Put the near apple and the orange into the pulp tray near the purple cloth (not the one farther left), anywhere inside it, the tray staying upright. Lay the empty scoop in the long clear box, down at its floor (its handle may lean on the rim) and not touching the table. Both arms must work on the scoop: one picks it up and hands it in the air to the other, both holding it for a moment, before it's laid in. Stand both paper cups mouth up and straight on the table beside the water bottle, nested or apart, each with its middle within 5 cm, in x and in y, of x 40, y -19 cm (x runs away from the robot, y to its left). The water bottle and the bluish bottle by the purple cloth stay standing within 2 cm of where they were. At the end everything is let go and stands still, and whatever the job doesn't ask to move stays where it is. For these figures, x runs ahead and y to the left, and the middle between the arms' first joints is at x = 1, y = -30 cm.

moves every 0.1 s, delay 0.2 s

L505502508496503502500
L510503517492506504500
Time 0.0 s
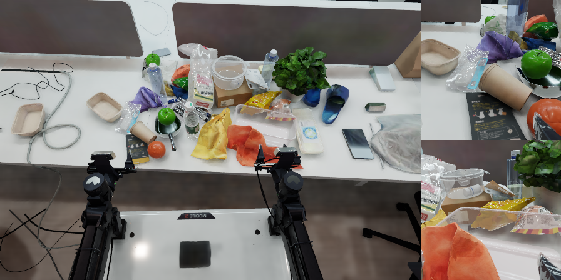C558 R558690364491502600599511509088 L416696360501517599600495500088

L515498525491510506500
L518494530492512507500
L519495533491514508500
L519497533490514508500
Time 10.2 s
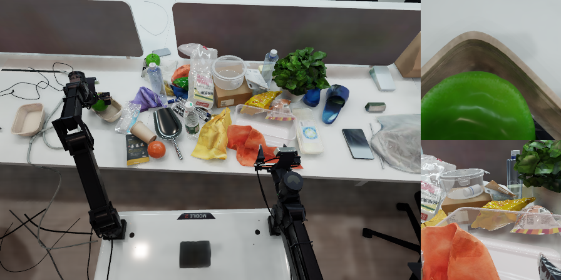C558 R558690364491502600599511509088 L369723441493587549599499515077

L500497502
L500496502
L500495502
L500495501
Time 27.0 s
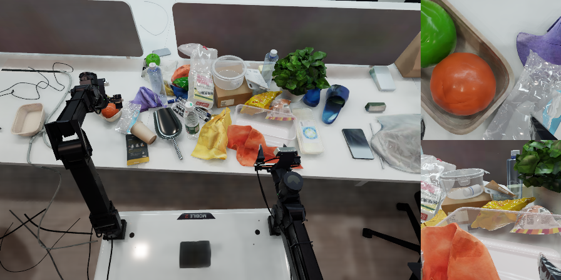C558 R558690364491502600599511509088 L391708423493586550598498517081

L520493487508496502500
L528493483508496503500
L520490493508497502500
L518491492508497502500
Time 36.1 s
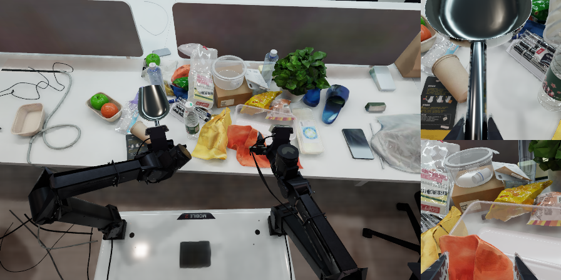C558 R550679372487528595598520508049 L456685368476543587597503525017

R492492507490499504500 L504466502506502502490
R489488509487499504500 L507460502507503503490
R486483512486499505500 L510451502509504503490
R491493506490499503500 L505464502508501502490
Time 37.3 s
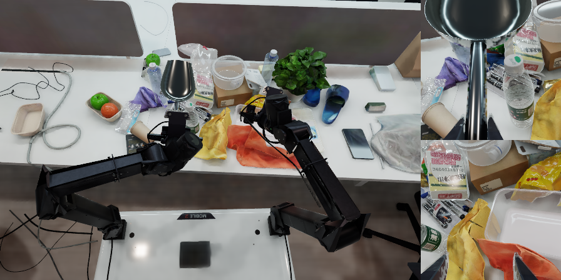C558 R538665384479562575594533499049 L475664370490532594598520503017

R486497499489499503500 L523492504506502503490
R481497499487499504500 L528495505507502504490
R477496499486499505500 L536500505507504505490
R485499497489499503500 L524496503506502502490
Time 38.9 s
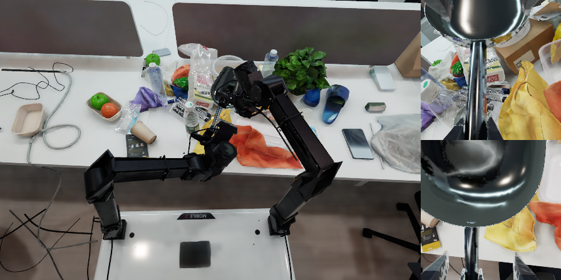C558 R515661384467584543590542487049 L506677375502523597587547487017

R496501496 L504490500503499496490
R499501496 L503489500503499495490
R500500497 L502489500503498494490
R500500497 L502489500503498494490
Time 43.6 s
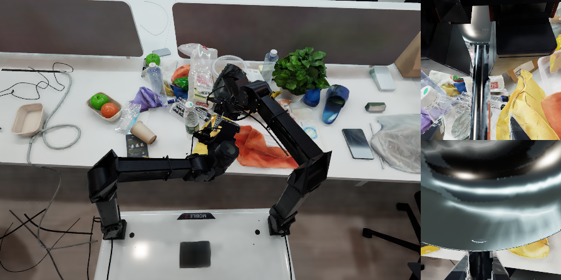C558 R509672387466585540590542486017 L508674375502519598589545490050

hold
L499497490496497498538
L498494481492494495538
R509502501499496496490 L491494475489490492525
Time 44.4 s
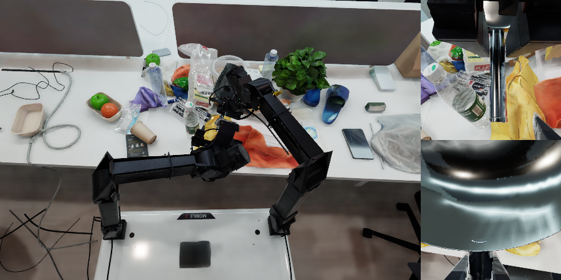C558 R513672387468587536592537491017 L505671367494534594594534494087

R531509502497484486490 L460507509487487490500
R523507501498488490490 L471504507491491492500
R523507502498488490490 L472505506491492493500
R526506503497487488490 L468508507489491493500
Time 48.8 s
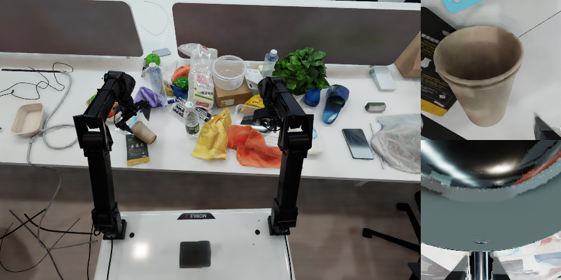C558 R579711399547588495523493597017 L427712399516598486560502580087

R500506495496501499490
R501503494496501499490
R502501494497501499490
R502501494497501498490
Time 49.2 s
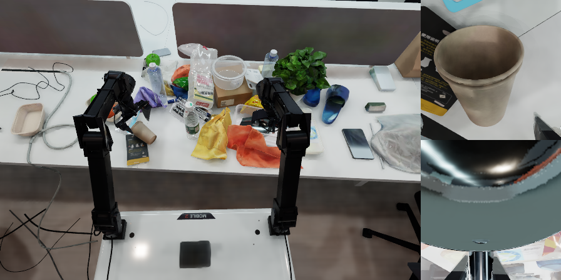C558 R578713399547588493524495597017 L427712399516598486560502580087

R502501494497501498490
R503501494497501498490
R503501495497500498490
R503500497
R502500498
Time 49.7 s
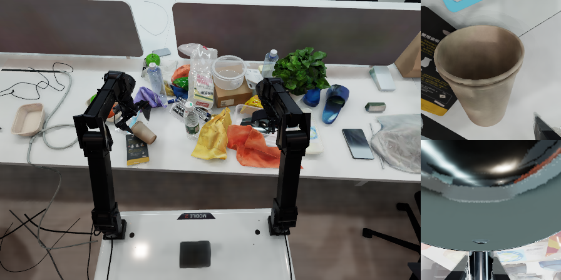C558 R578713398548587491524496597017 L427712399516598486560502580087

R501500498
hold
hold
hold
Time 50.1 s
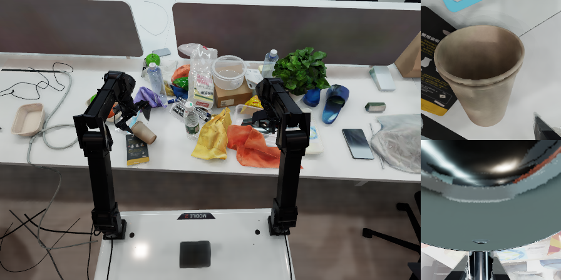C558 R579713398549587491524497597017 L427712399516598486560502580087

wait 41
R500500500500500500520
R500500500500500500520
R500500500500500501516
hold
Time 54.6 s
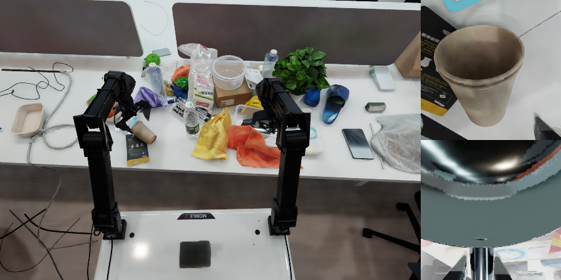C558 R579713397549586490524497597026 L427712399516598486560502580087

hold
R498501501
R498501501
R500492501503500500500
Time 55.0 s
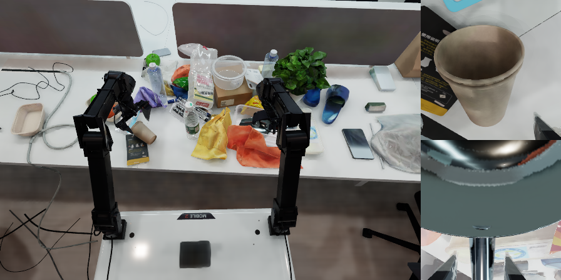C558 R579713397549587490525498597035 L427712399516598486560502580087

R501483501506500500500
R502470500510500500500
R503463499513500499500
R503472499510500499500
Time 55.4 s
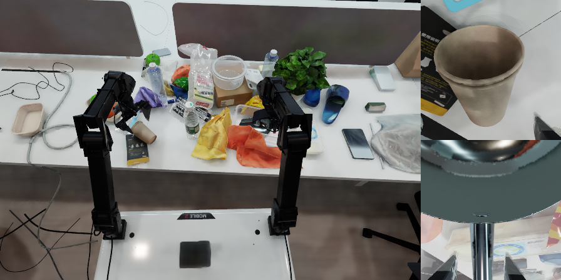C558 R579710397548587494525493597035 L427712399516598486560502580087

R505472498511500499540 L500506501501500501500
R505471497513500499540 L501512502
R505471498512500499539 L502511504502500502500
R505474498511500499520 L501512505503500502500
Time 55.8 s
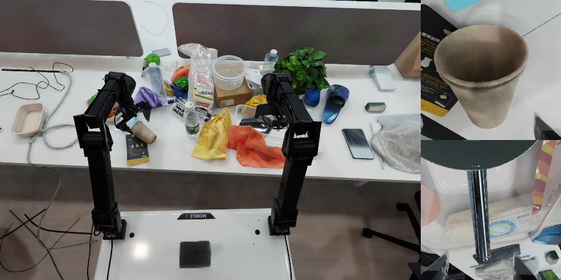C558 R580698396548588506525480595058 L428714398516598485560503580087

R505480497510500499508 L499515503
R504480498510500499500 L498514503
R503483500509501498500 L498511504
R503489500506501498500 L499507504
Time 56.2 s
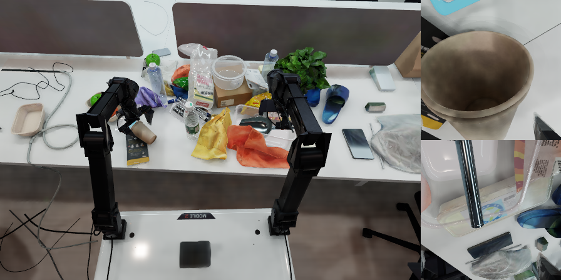C558 R581688394547586519524466591087 L428720398514598485561503580087

R503491500505501499500 L499506503
R502491500505500499500 L498507503
R502490500505500499500 L498507502
R502490500505500499500 L499507502
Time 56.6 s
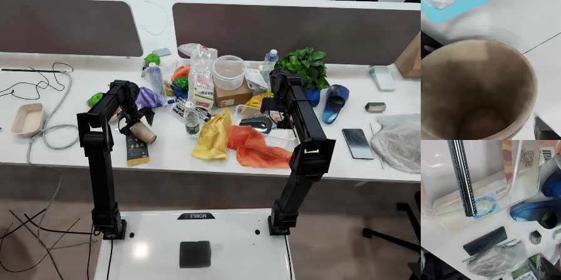C558 R582685394548585523524461589087 L428722399514598486560502580087

R503491501505501499500 L499507502
R503492501504501499500 L498506503
R502495501503501499500 L498504502501500500470
R502497501 L499502502501500500470
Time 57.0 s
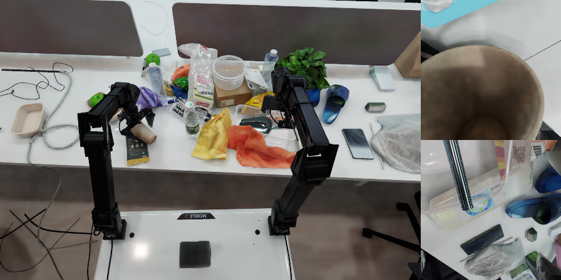C558 R582682393548583527524458587087 L428725398514598486560502580087

R502498502 L499501502501500500482
R502498502 L499500502501500500494
R501498502 L499500502501500500495
R501498502 L499500502501500500495
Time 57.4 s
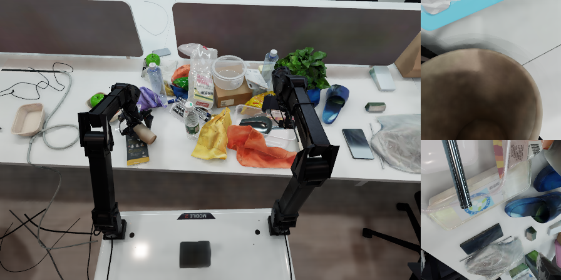C558 R582681393548583528524457587087 L428726398514598486560502580063

R501498502 L499500502501500500505
L499500502
L500500502
hold
hold
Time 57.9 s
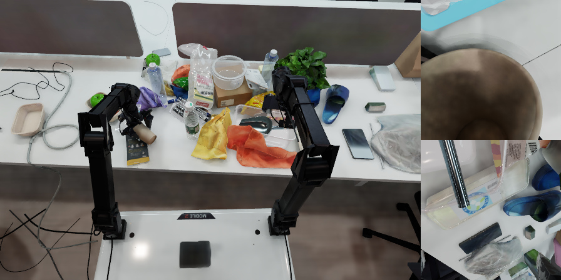C558 R583681394549583529524456586087 L428726399515598487560502580063

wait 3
L499492501505504502500
L499484501510508503500
L500477501515511504500
L503474502518513504500
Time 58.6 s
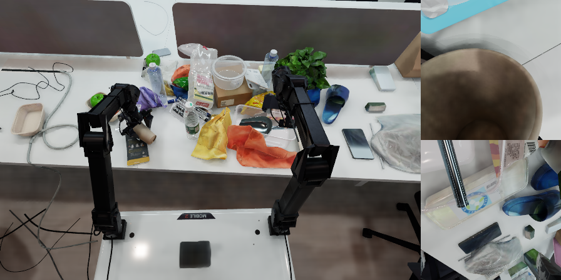C558 R583681394549582529524455586087 L428724399512599491563499577063

L505477503518514505500
L506480503518514505500
L508484502518514505500
L510485503519513504500
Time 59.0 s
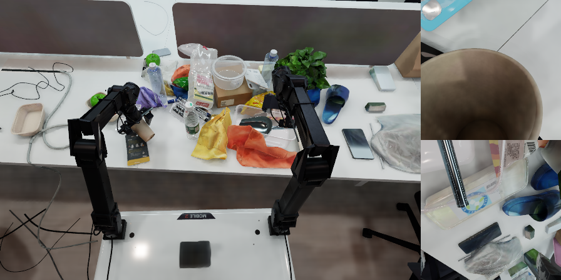C558 R583681394549582529524455586087 L429716399507599512576487564063

L513487504519513504500
L515489504519514504500
L517491504519514505500
L518492504520513505500
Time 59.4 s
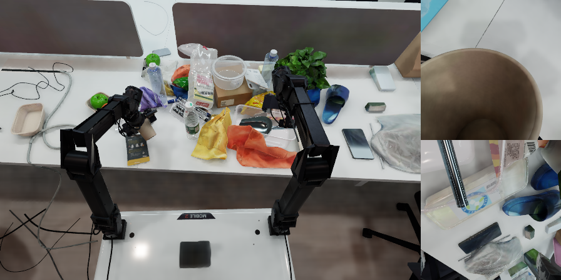C558 R583681394549582529524455586087 L433712398505595530585480549063

L520493504520513504500
L521493504520513504500
L521493504520514504500
L521493504521514504500
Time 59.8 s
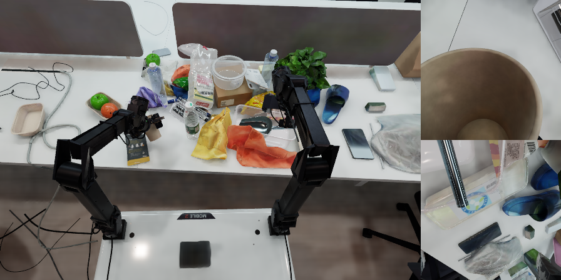C558 R583681394549582529524455586087 L440712397506587549593477529063

L522492504521513504500
L523491504521513504500
L522491504521513504500
L521492504521513504500
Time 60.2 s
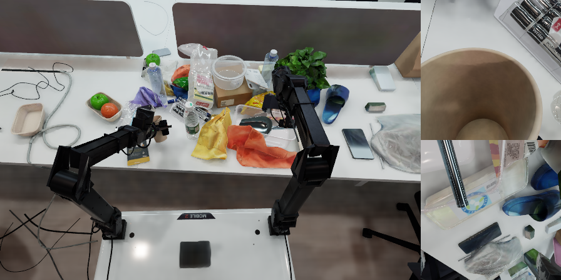C558 R583681394549582529524455586087 L448712397513573567598479504063

L520494504521514504500
L520496504522514504500
L517502504521513503500
L514505503518512502500
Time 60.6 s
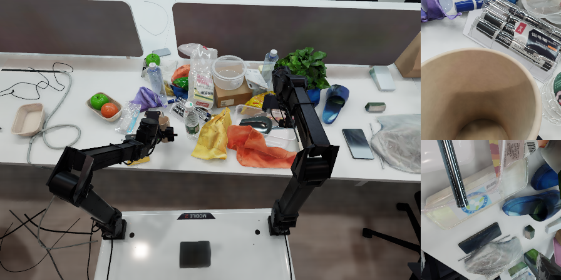C558 R583681394549582529524455586087 L455713397521557579598487483063

L511501504515510501500
L508499504512507501500
L505500503509505500500
L503501502507504500500
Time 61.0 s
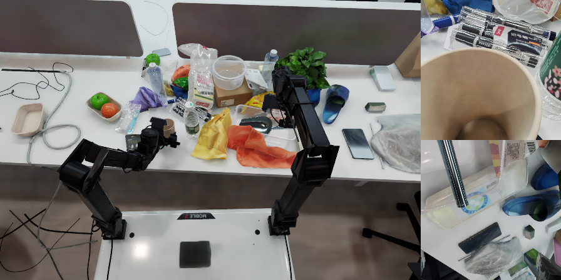C558 R583681394549582529524455586087 L458717397529546584595494471063

L503502502507504500500
L503502502507505500500
L503502502507505500500
L503499502505503500500
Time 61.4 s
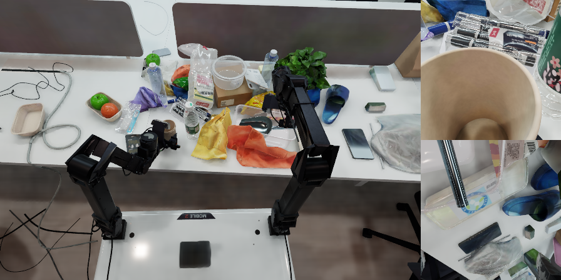C558 R583681394549582529524455586087 L458719397532541586594498466063

L502497501503502500500
L502497500
L502497500
L502497501
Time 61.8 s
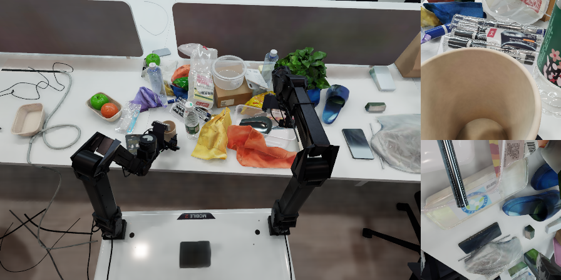C558 R583681394549582529524455586087 L458720398534538586593500464063

L502497501
L502498500
L501498500
hold
hold
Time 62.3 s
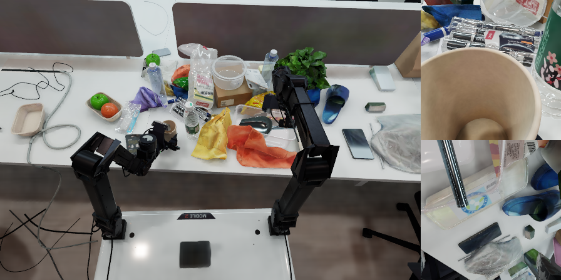C558 R583681394549582529524455586087 L459720398534537586593500463063

hold
L500500500500500500525
L500500500500500500525
L500500500500500500516
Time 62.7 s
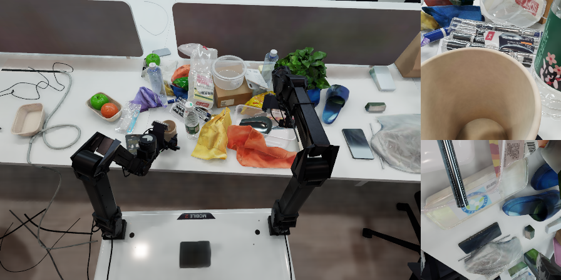C558 R583681394549582529524455586087 L459719398535537586593500463067

hold
hold
hold
hold
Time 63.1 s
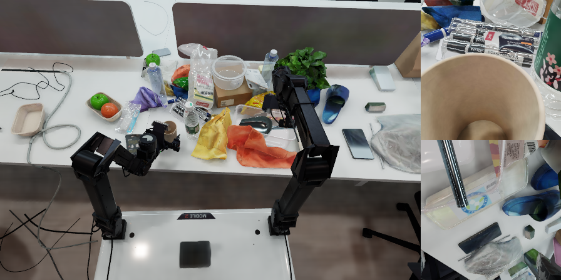C558 R583681394549582529524455586087 L459719398535536586593500463087

L496497492
L493494483
L489483474
L486476468
L488466472
L491462479
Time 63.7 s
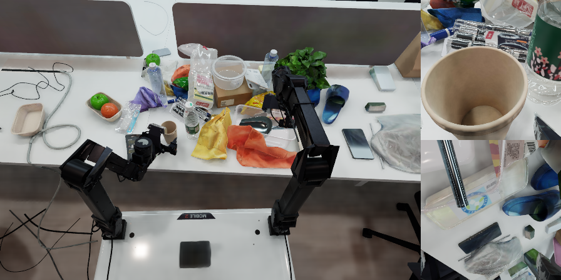C558 R583681394549582529524455586087 L456714390535535587593500463087

L494469486
L495480490497499501500
L497494494497499501500
L498500498
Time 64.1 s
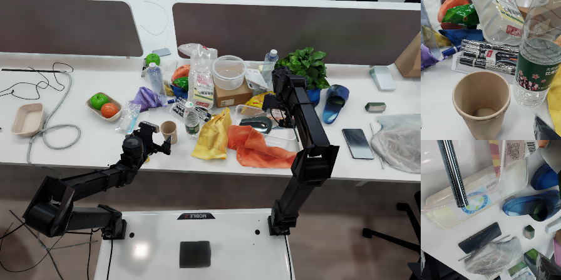C558 R583681394549582529524455586087 L453699383536534587593500462087

hold
hold
hold
hold
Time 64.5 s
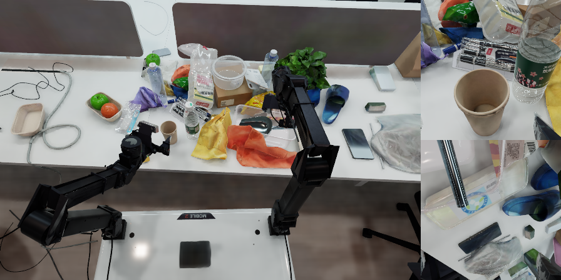C558 R583681394549582529524455586087 L453699382535535587593500462087

hold
hold
hold
hold
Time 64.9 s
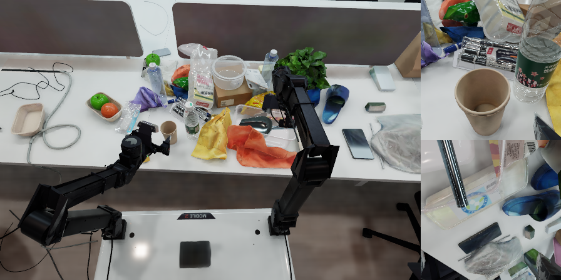C558 R583681394549582529524455586087 L453699382535536587593500463087

hold
hold
hold
hold
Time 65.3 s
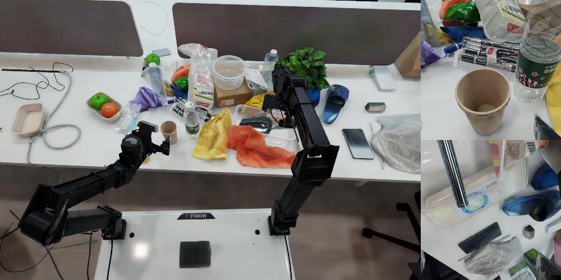C558 R583681394549582529524455586087 L453699382535536587593499463087

hold
hold
hold
hold
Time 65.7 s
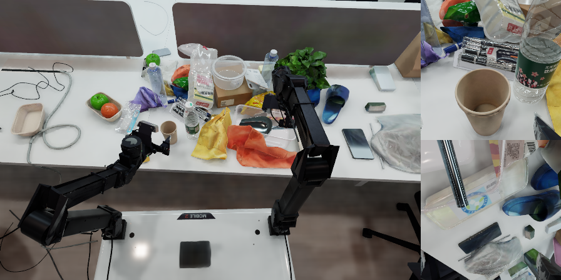C558 R583681394549582529524455586087 L453699382535536587593499463087

done
